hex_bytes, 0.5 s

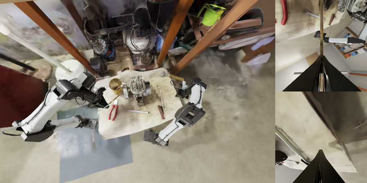R 347 837 183, -30 95 -4, 90 27 -33, 0. L -187 576 63, 69 60 -41, 73 -57 38, 7. Camera 877, 0 97 26, 100 0 0

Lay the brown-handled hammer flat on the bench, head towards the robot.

7E980E8037FF7E97CDFFF7FB7EE82381E802842FFF
